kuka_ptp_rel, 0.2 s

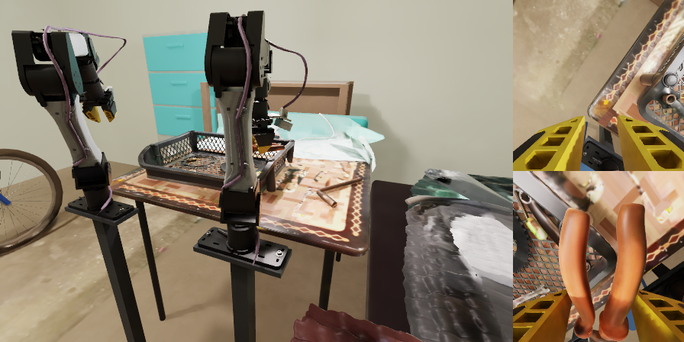R joints 15 86 78 -82 1 62, 245 -167 163, 1 -2 -100, -72 -69 1, 54. L joints 42 67 73 -75 3 7, 182 385 220, 30 20 -93, 57 -82 1, 31. Camera -414 -449 373, 85 37 -37, 40 -92 -1

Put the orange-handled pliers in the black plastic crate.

R: PTP_REL {A1 4.83, A2 3.68, A3 3.61, A4 0.02, A5 0.07, A6 3.48}
R: GRIP(13.8)
L: GRIP(31.6)
